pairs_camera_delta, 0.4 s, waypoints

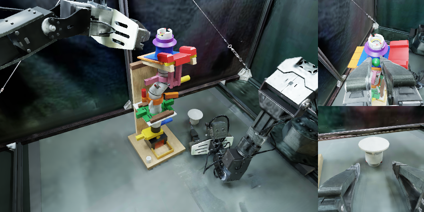R 151 77 815, -26 -59 76, 97 -17 20, 53. L -35 -159 484, 62 -20 76, 76 43 -50, 12. Camera 633, 1 -74 -67

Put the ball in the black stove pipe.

R: position x=+0 y=+0 z=+0 rotation rx=-0.1 ry=+0.0 rz=+0.1 grip=+1 | L: position x=+20 y=-32 z=+8 rotation rx=+0.3 ry=-1.2 rz=+0.2 grip=-4
